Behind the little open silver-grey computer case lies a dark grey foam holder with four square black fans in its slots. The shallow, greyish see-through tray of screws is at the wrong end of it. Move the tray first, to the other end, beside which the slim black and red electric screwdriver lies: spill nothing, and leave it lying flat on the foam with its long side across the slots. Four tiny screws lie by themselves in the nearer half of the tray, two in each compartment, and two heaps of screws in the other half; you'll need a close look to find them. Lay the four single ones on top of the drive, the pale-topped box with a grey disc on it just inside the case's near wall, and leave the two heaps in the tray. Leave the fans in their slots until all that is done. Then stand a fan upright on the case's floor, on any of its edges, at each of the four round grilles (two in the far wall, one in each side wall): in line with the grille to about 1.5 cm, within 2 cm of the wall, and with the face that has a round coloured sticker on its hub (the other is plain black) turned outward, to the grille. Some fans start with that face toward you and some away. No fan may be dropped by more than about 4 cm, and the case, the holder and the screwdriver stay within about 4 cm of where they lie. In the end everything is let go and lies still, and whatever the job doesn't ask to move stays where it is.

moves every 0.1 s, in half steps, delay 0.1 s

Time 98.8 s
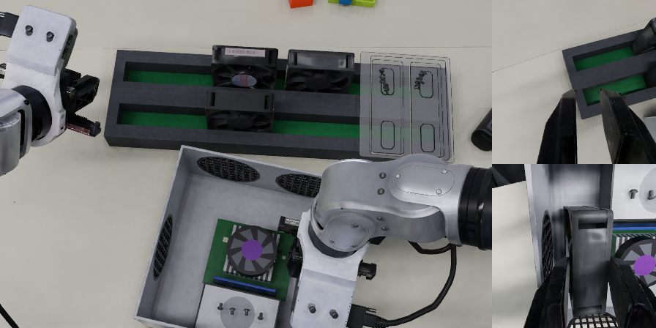C570 R516664278489598482403493522027e562598272 L458644328525568569594500465017e434618257

hold
R500500500500500500514
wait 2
R502500500500500498492
R504500500500500498491
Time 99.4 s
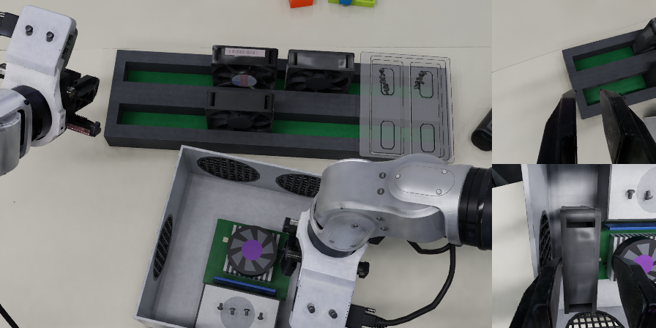C570 R516664278489598482403493522037e562598272 L458644328525568569594500465017e434618257

R502500500500502500495
hold
hold
hold
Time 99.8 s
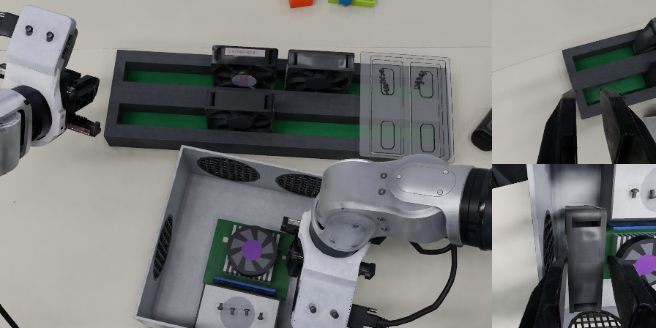C570 R516664278490598482403494522031e562598272 L458644328525568569594500465017e434618257

R500500500498500494500
R500500500498500490500
R498486500495500484500
R498472502495502480500
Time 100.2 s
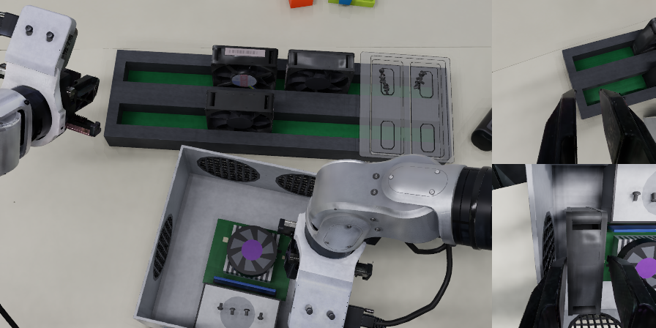C570 R516664277494598481402498521031e561597272 L458644328525568569594500465017e434618257

R499452512497510488500
R499440520502518500500
R502454538506530510500
R500474548509536512500
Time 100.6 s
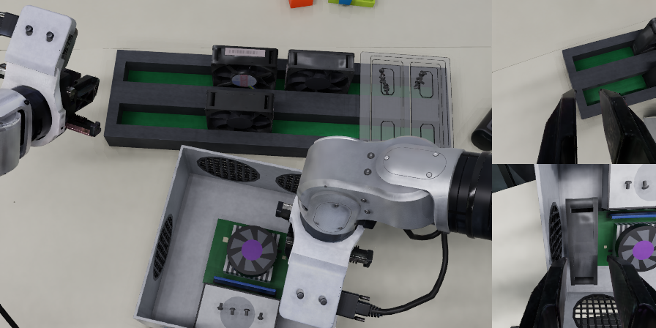C570 R517656280498598482404504528031e559594272 L458644328525568569594500465017e434618257

R501486556511540514500
R501490560511542515500
R503490562511542515500
R501490562513544515500
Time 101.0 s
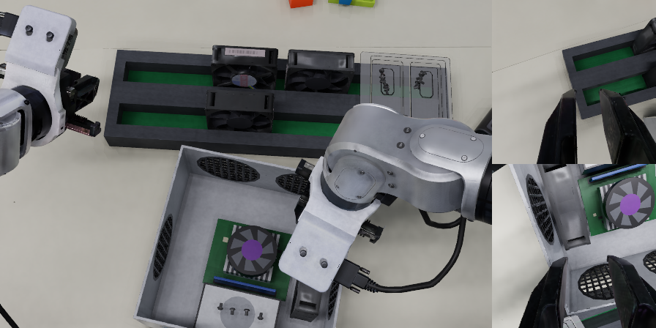C570 R518654289488599489413495549031e563593270 L458644328525568569594500465017e434618257

R503488562513544515500
R503490562513544515500e514516497
R503490564513544515500e512518499
R503488568515544515500
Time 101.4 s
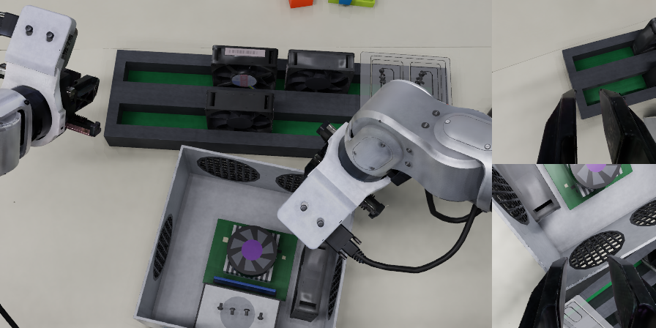C570 R519654299479598500429485569031e565594269 L458644328525568569594500465017e434618257

R505484572517544515500
R507488572515544515500
R507490572513544517500
R508492574513544517500
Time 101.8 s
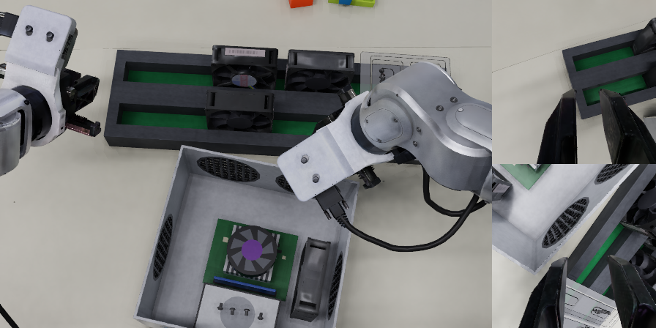C570 R521653310473595515450473583031e565597270 L458644328525568569594500465017e434618257

R506494576513544515500
R508494580513544515500
R508492576513540515500
R509492566513536513500
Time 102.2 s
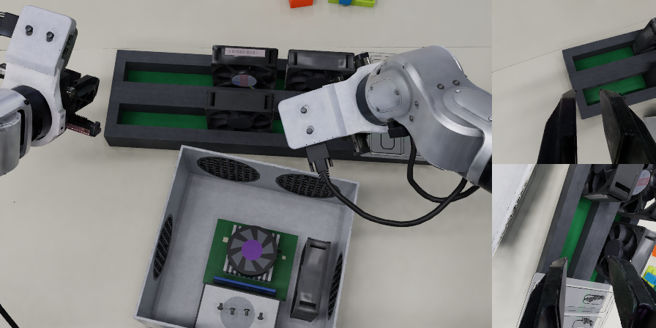C570 R522654322471592528475464590031e563600271 L458644328525568569594500465017e434618257

R507492554511530512500
R506492534506520508500
R505492530506516506500
R503492528506514506500
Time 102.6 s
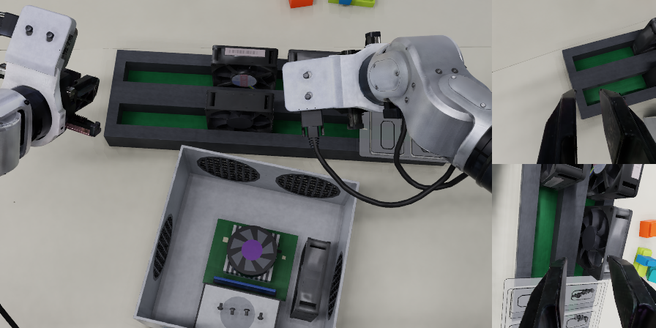C570 R523654330472589537491459591031e560602273 L458644328525568569594500465017e434618257

R501494528504514506500
R501492524504514506500
R503494522504512506500
R503494522504512506500
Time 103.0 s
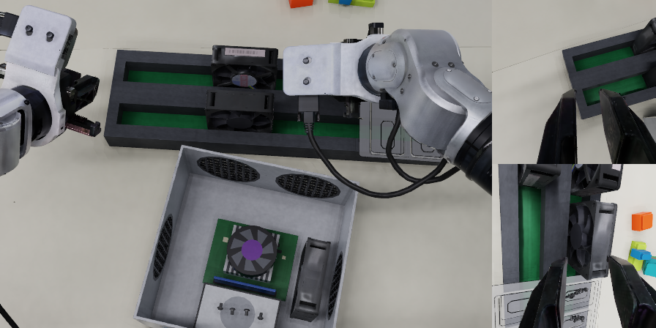C570 R524654334473587541498457590031e558603274 L458644328525568569594500465017e434618257

R503494522504512506500
R501492518504510504500
R503494512502506504500
R500494506
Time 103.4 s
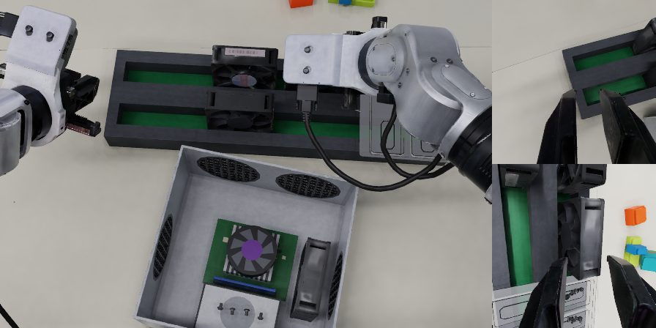C570 R524654336474586544504455589031e557604274 L458644328525568569594500465017e434618257

R498494504
R496494502
R498494502
R498494502
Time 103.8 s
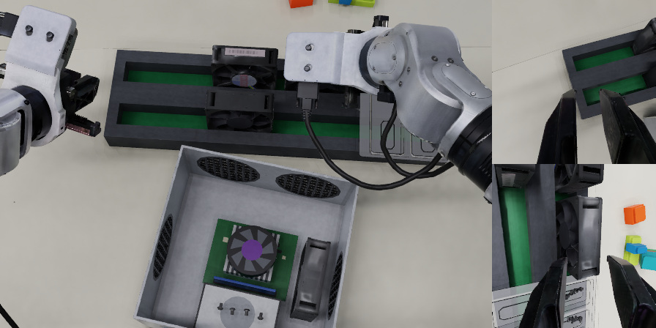C570 R524654337474586544505455589031e557604274 L458644328525568569594500465017e434618257

R498496502
hold
hold
hold
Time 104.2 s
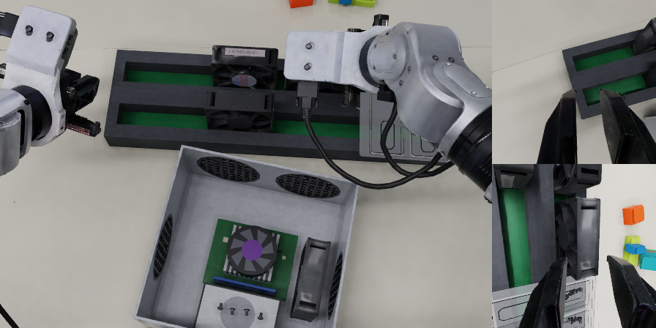C570 R524653337473585545506455589031e557604274 L458644328525568569594500465017e434618257

hold
R494514506502500500516
R493528512502500500516
R493536514500500498509
R501530512
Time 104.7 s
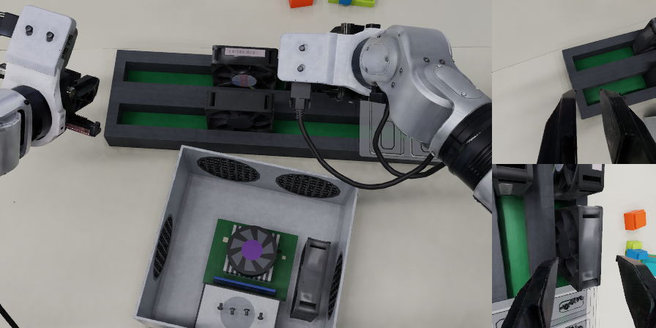C570 R522656338472585545506455589046e555606275 L458644328525568569594500465017e434618257

R505524512
R506522510
R502522508
R504522506
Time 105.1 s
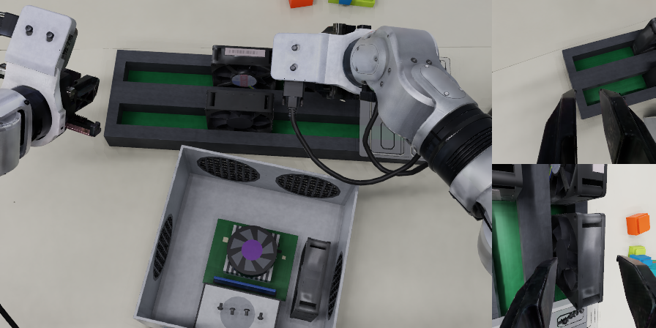C570 R521659340472585545507455589046e551609276 L458644328525568569594500465017e434618257

R504522506
R506522506
R506518506
R510512502
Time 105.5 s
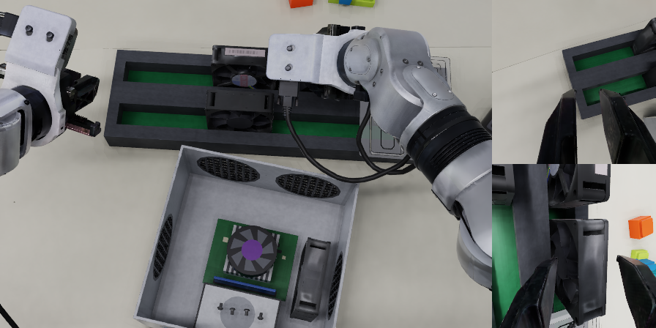C570 R520662341472585545507455589046e548611276 L458644328525568569594500465017e434618257

R510508500
R508510498
R508510498
R508510498
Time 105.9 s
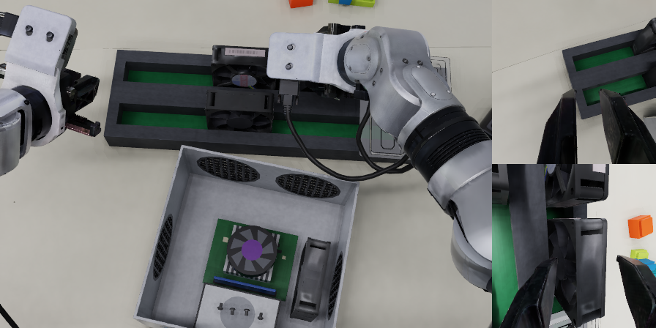C570 R520662342472585545507455589046e547612276 L458644328525568569594500465017e434618257

R506506498
R504504498
hold
hold
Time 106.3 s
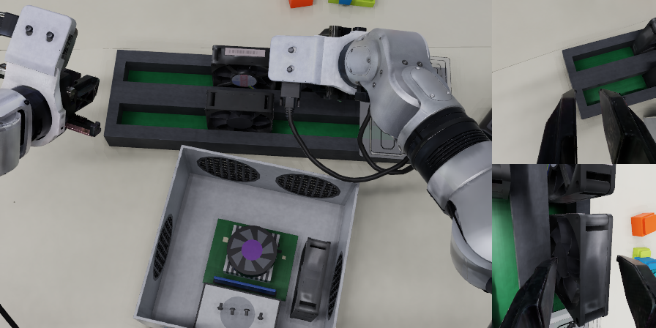C570 R520663341473585545506455589046e547612276 L458644328525568569594500465017e434618257

hold
hold
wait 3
R500500500500500500460
R500500500500500500460
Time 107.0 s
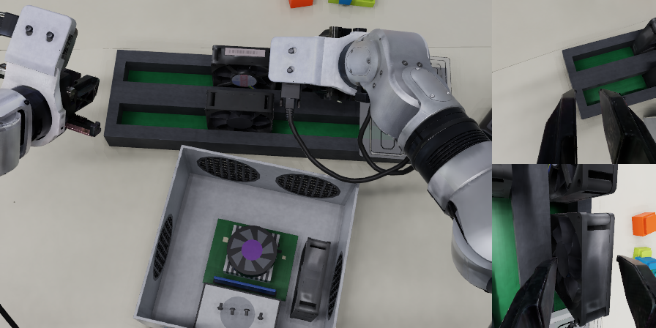C570 R521663341473585545506455589040e547612276 L458644328525568569594500465017e434618257

R500500500500500500468
R500500500500500500468
R500500500500500500468
R500494498
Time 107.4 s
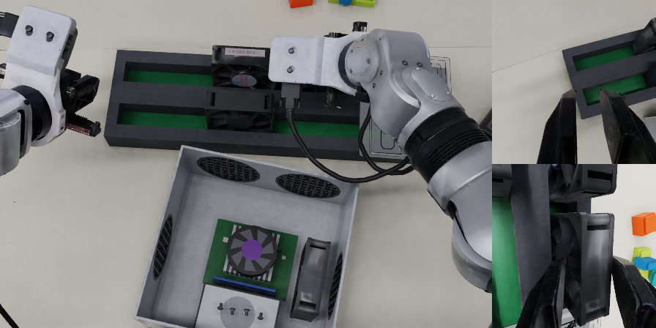C570 R521663341473585545506455589033e547612276 L458644328525568569594500465017e434618257

R500486496
R498454496
R496424498
R490410468500502502490
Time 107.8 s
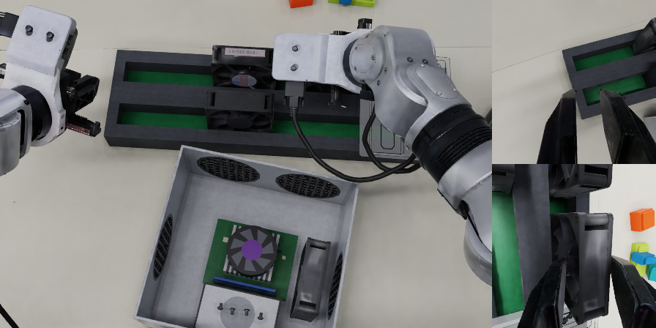C570 R522659341475586545505455589032e550609275 L458644328525568569594500465017e434618257

R487412437498504504490
R480432415496506504490
R468450411494502504490
R474458417496504504490
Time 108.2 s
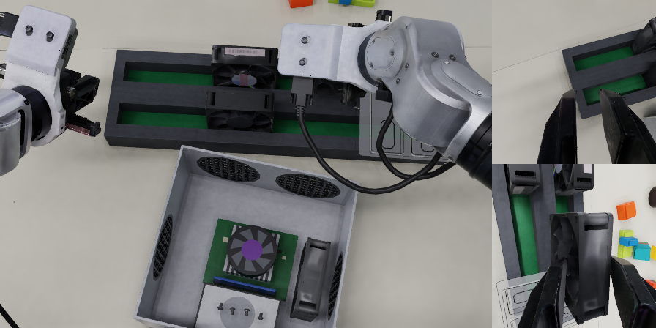C570 R523645331477586545509456589032e559598273 L458644328525568569594500465017e434618257

R481466445
R464472450498502504490
R447472448500504504490
R439470443500506504490
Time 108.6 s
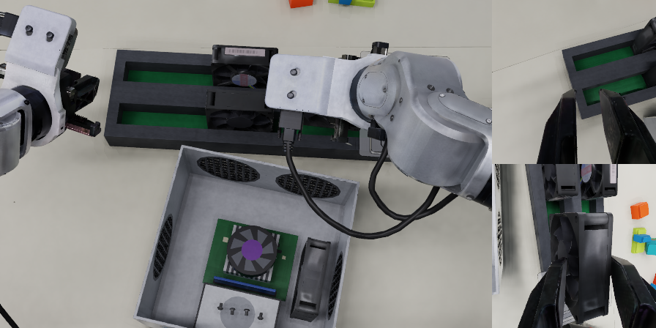C570 R519641321478587543512458590032e561595271 L458644328525568569594500465017e434618257

R431480447498506504490
R426486456498506504490
R424490464498506504490
R449490478500508506490
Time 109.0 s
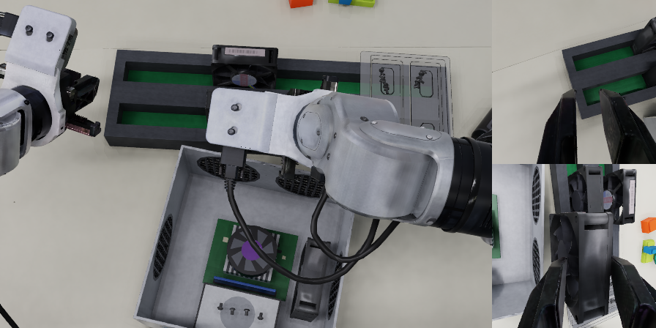C570 R507640311480588543514459590032e553595274 L458644328525568569594500465017e434618257

R461492482498508506490
R463492484500506504490
R459492482
R467494486
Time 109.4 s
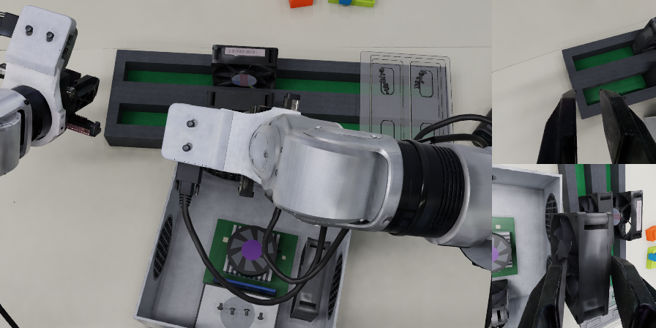C570 R500640307481588544517459590032e545598276 L458644328525568569594500465017e434618257

R471492487498502504490
R473492489498502506490
R478492491
R478494491
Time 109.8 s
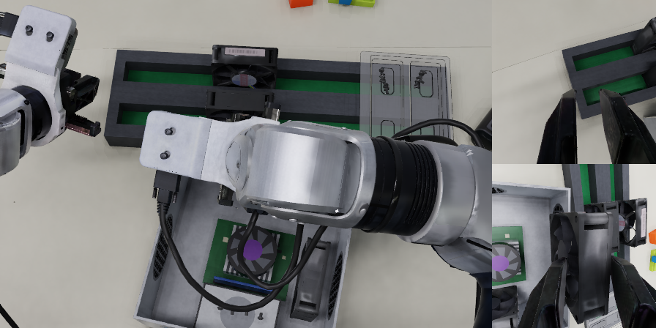C570 R496640306481588544518460590032e541598276 L458644328525568569594500465017e434618257

R475494489
R475492489e488478495
R482492493e494472494
R488496495
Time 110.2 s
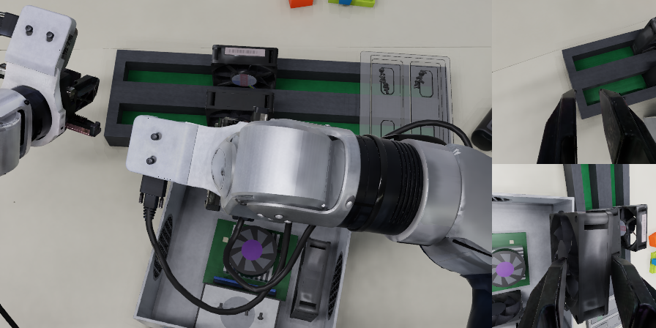C570 R493639304481588544518459589032e539597276 L458644328525568569594500465017e434618257

R494500496
R494496498
R492494500
R492494500
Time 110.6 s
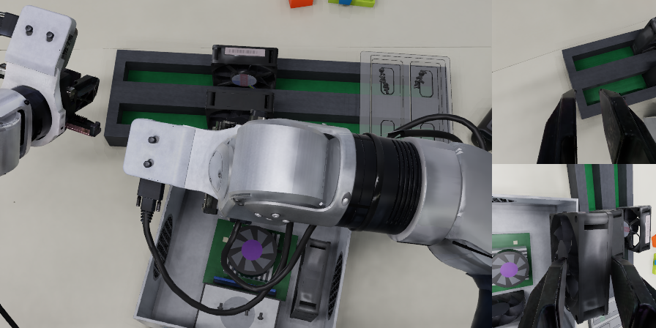C570 R493640304481588543518460590032e539595275 L458644328525568569594500465017e434618257

R494494500
R496496500
R496496498
R498498500
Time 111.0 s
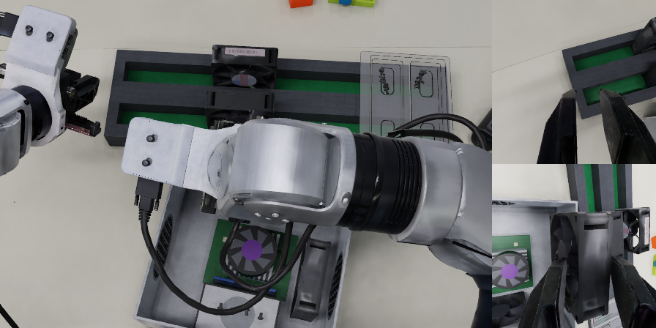C570 R492639304480588543519460590032e539595275 L458644328525568569594500465017e434618257

hold
hold
hold
R498530500498502502490
R498560502496502502490
